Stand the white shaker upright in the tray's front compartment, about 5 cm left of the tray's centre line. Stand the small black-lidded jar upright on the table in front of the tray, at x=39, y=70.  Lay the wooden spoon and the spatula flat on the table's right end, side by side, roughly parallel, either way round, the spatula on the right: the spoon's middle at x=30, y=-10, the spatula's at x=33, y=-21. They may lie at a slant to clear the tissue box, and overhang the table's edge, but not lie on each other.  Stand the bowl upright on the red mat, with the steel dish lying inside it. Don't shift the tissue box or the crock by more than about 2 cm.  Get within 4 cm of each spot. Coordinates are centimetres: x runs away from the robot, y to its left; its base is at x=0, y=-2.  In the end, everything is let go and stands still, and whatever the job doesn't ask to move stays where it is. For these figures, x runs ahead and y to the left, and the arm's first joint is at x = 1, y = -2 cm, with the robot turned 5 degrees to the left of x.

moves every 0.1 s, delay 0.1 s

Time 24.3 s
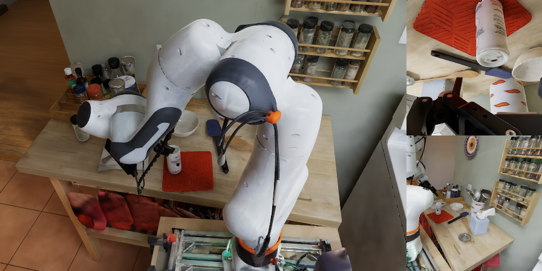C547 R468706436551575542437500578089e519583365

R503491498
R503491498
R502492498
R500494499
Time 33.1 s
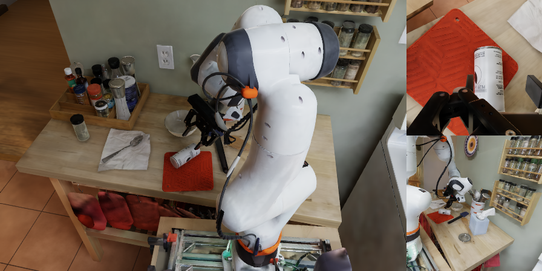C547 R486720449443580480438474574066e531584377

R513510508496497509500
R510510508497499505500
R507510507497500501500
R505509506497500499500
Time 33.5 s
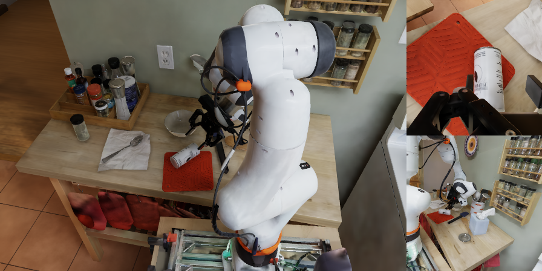C547 R488720449435573478438467571066e531586381

R505509506497501498500
R506509505497501498500
R506509504497501498500
R505507503497501498500
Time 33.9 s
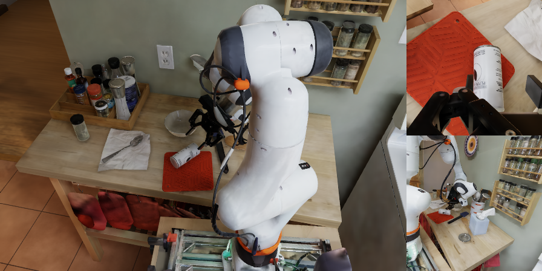C547 R489721450435573477438467571066e530586383

R504504502
R502501501
R501498500
R500497499
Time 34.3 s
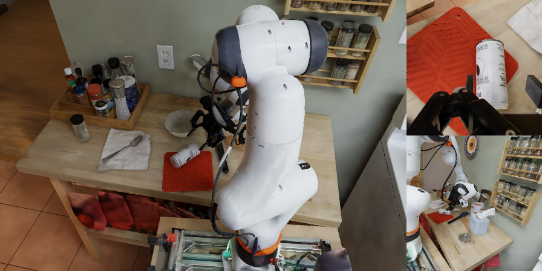C547 R490723451436573476438469572066e529587386

R501497498
R501498497
R501498497
R500498498
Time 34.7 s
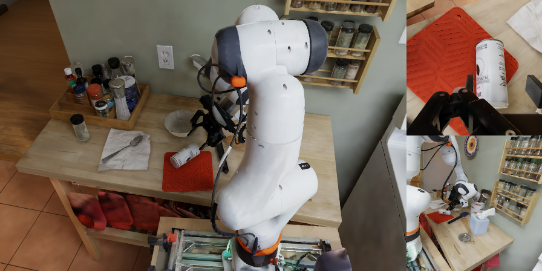C547 R490723451436573476438470573066e529587386

R500497498
R499497498
R499497498
R500498498
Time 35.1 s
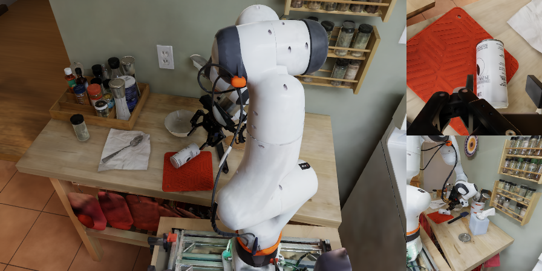C547 R490723451436573476438470573066e529587385

R500500498
R500501498
R500501498
hold
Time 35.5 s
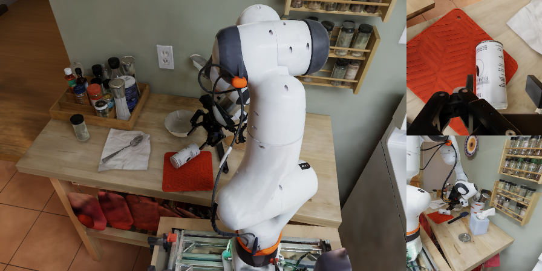C547 R490722451436573476438470573066e530587385

hold
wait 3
R496515504
R493526507500499500500
R491534509500498500500
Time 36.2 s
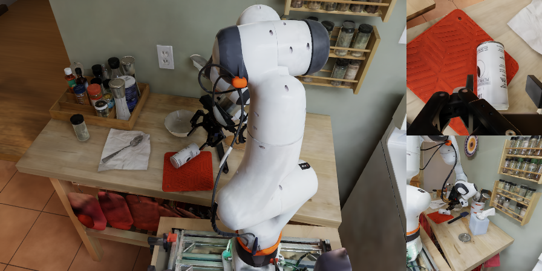C547 R490723450436573476438470573066e529587385

R491533510
R492534514
R492532516
R493530516503499500500
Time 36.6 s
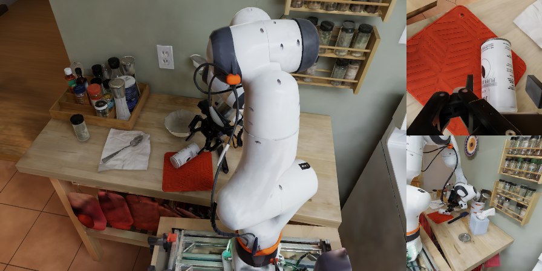C547 R488729450436572473437472573066e527590390

R493528515503499500500
R494525514503500500500
R495523514
R495521513
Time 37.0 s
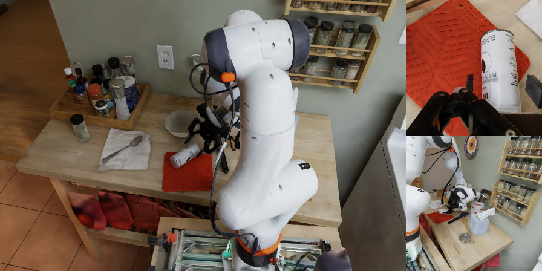C547 R487734452436572473437471572066e524592395

R495521513
R495521512
R496519511
R497516511
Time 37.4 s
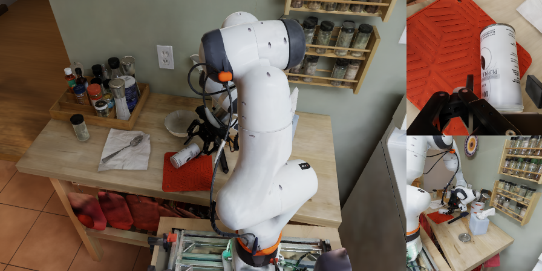C547 R486736452436572474437471573066e523594397

R497514510
R497512510
R497511510
R497511509
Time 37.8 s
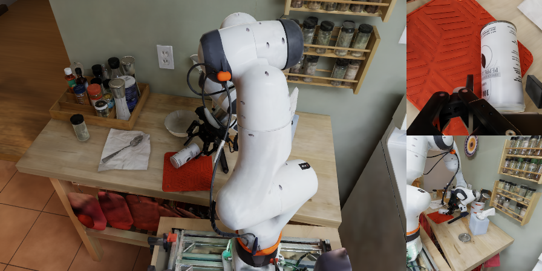C547 R486737453436573474437471572066e522594398

R498511507
R499508505
R500505503
R501501502
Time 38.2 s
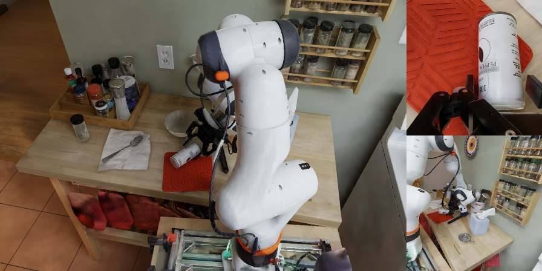C547 R485740454436573475437470572066e521596400

R501498501
R500497500
R500497499
R499497498
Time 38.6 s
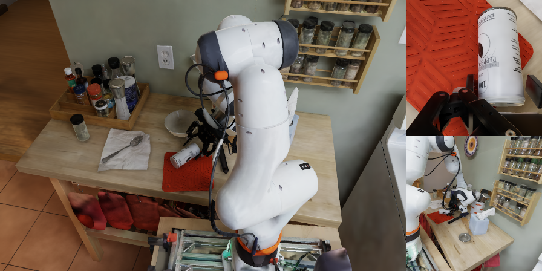C547 R485741455436573475437470572066e521596401

R499497498
R499497498
R500497498
R500497498
R500497498
R500498498
R500498498
R500499497
R501499497
R501500498
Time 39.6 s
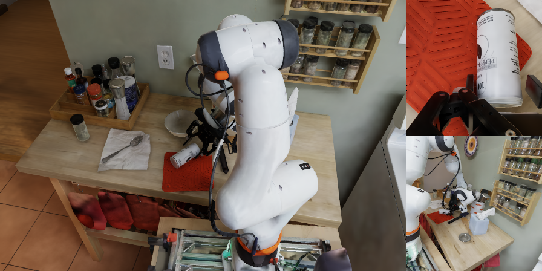C547 R485740455436573475437469571066e521596400

hold
hold
hold
hold
R500500501500500500460
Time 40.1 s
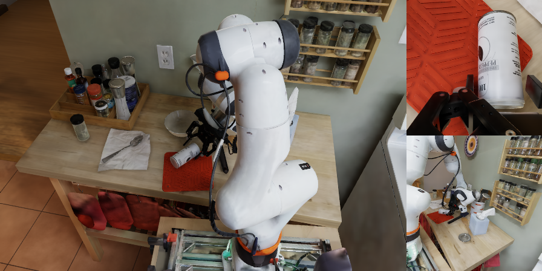C547 R485740455436573475437469572066e521596400

R500500501500500500460
R500500501500500500460
R500500501500500500460
R500500501500500500460
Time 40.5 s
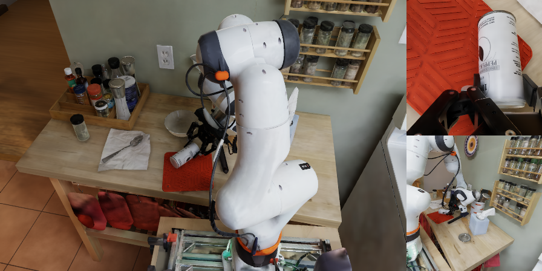C547 R485740455436573475437469572051e521596400

R500500501500500500460
R500500500500500500460
R500500500
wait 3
R505477495
R510454489
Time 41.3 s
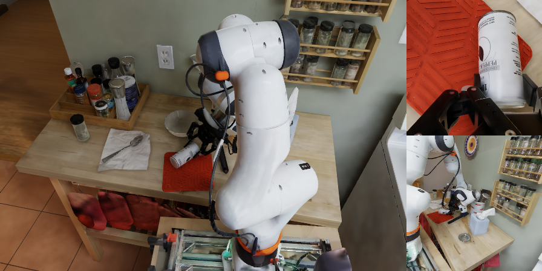C547 R485740455436573475437469572050e522595399

R510455489
R507462489
R503476489
R501489489
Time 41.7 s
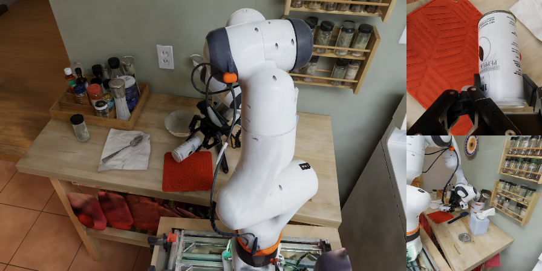C547 R488730455437574477437468571050e525591393

R501496491497499500490
R501498493497499500490
R501498496
R500498498
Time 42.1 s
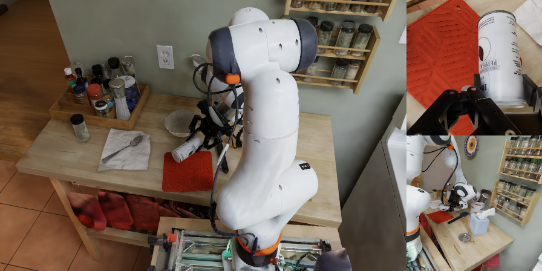C547 R488729452437573476437469571050e526590391

R500498500
R500498501
R499498501
R499499501
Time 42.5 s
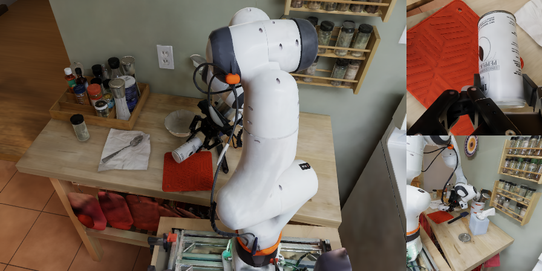C547 R488729452436573475437470572050e527590390

R499499501
hold
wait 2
R486492507503493496490
R473483514506487492490
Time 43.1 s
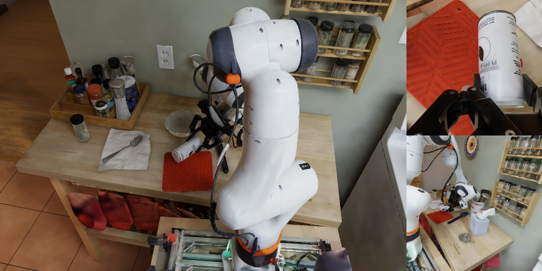C547 R488728452437573475437470571050e526589390

R462477519508484489490
R455474523510484488490
R460480521510487489490
R464483521511489490490
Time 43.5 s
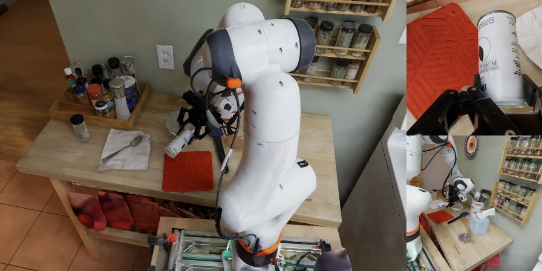C547 R478721456448580470424473558050e524588387

R466485522512490490490
R466485523513490490490
R463483523514491491490
R460481523514491491490
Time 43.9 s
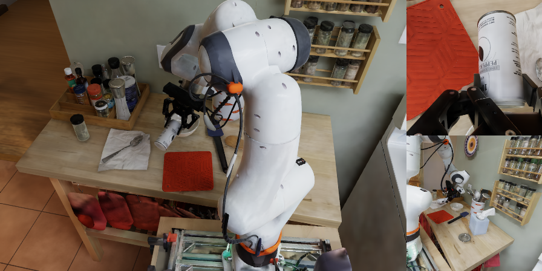C547 R469714461461588473415476546050e522588385

R459480523514492492490
R467486519511494494490
R467487520511495495490
R466487521512496494490
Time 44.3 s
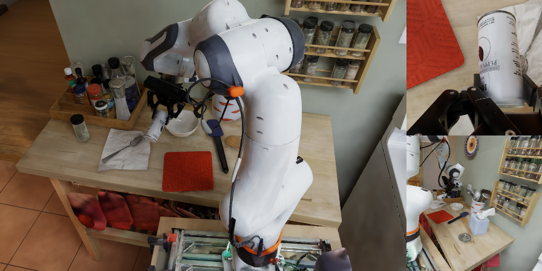C547 R458708466470593481409479536050e520588383

R461485523514496494490
R464488519511497495490
R461488519512497495490
R460489521512497495490
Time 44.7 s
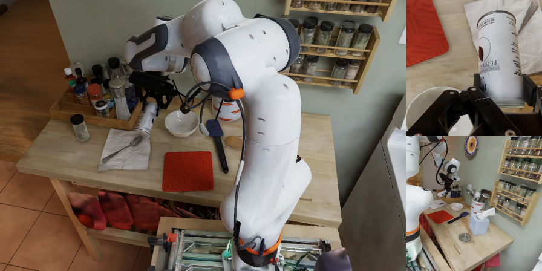C547 R450701471477597490407481531050e518588382

R456488524514496495490
R461493521511497496490
R458494521512496496490
R456495523512496496490
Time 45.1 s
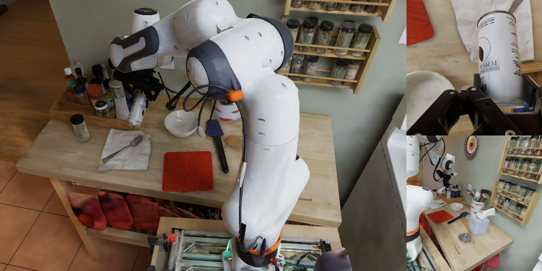C547 R441695475483599501405483527050e515588381

R451493525514495495490
R457496521511495496490
R454497521512494497490
R452498523512493497490
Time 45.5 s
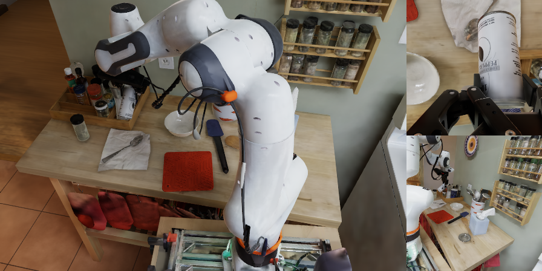C547 R433690479488599512404486522050e511589382

R448497525514493496490
R454500520511494497490
R450502520512493497490
R448504522512491497490
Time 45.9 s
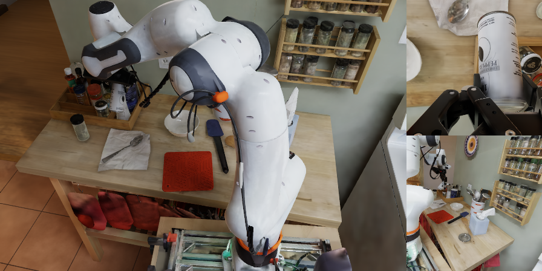C547 R422686485493597524402489516050e506592384

R444504525514489497490
R454506520511491498490
R452509521511491499490
R450511523513490498490
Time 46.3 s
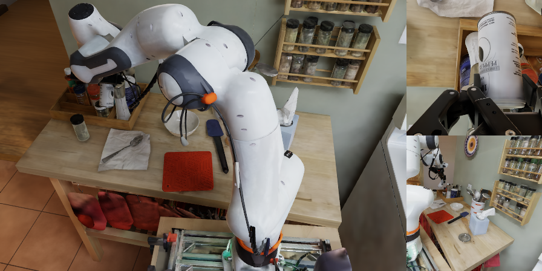C547 R411684490494593535401491508050e499596386

R447511525514489498490
R443517526515488498490
R442522526516487499490
R443525527516487499490
